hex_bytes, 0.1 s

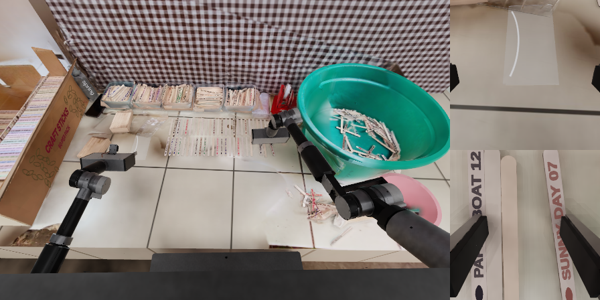R 193 837 607, 7 94 35, 100 -7 0, 44. L -425 739 490, -2 67 74, 100 3 -1, 82. Base. Camera 855, -1 83 56, 100 1 0

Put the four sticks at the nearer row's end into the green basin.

7FC84C803800800800755800800800800800800000800800800
